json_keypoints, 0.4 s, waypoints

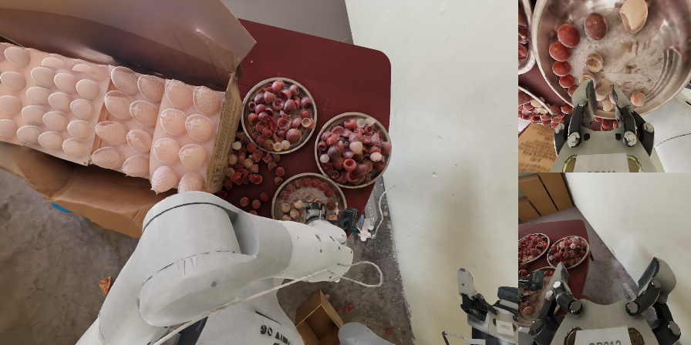R 456 -350 297, 92 25 -29, 25 -97 -2, 126. L 351 -33 47, 17 -4 -98, -85 -51 -13, 28. Camera 389 200 704, -3 -2 -100, 53 -85 0
{"right": {"points": [344.7, -379.7, 332.5, 437.0, -279.4, 298.7, 474.0, -420.8, 296.1]}, "left": {"points": [330.1, -28.0, 165.5, 330.1, -45.0, 44.2, 371.4, -20.4, 50.5]}}

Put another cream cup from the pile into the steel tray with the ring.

{"left": {"points": [330.5, -30.0, 151.2, 324.1, -49.6, 29.0, 376.7, -18.1, 36.8]}}
